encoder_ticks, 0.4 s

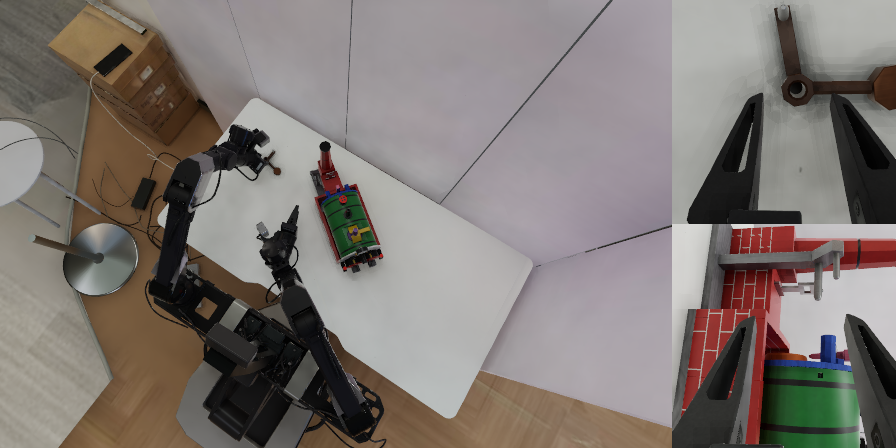R joints 60 159 -93 -54 -44 -77, 408 146 107, 95 28 -13, 14 -4 99, 47. L joints 8 143 -91 9 -11 19, 522 375 40, 49 -12 -86, -24 -97 -1, 38. Camera 165 -159 1323, 22 14 -97, 53 -85 0
2730,3857,995,1428,1552,1174,47,2143,3678,1011,2151,1920,2265,38

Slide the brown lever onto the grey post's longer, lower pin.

2730,3857,995,1428,1552,1174,48,2137,3705,992,2141,1923,2256,39
